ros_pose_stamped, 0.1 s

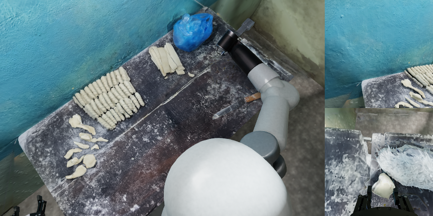R 414 -721 60, 3 -60 -80, -100 -4 0, 41. L 395 432 249, 93 -25 -28, -26 -97 0, 69. Camera 133 59 1021, 27 -24 -93, -66 -75 0
right_pose: {position: {x: 0.4140, y: -0.7207, z: 0.0596}, orientation: {x: 0.686, y: -0.655, z: 0.228, w: 0.219}}
right_gripper: {position: 0.0410}
left_pose: {position: {x: 0.3954, y: 0.4321, z: 0.2489}, orientation: {x: 0.794, y: -0.104, z: 0.594, w: 0.078}}
left_gripper: {position: 0.0694}

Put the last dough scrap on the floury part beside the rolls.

right_pose: {position: {x: 0.4139, y: -0.7215, z: 0.0615}, orientation: {x: 0.684, y: -0.657, z: 0.228, w: 0.219}}
right_gripper: {position: 0.0380}
